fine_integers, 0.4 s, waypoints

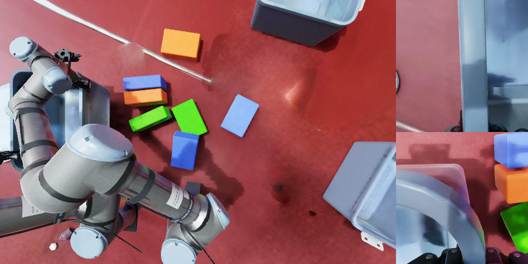R 534 404 341, -23 -1 -97, 7 -100 0, 16. L 193 713 334, 9 1 -100, 7 -100 0, 17. Camera 428 -198 1190, -4 5 -100, 11 -99 -6
53421,40354,34110,31148,1169,-3612,1600,19278,71283,33356,-31347,-1099,-1400,1652

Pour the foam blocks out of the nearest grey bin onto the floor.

53157,40198,33800,31104,1173,-3759,17,19370,71210,33395,-31359,-1119,-1526,2
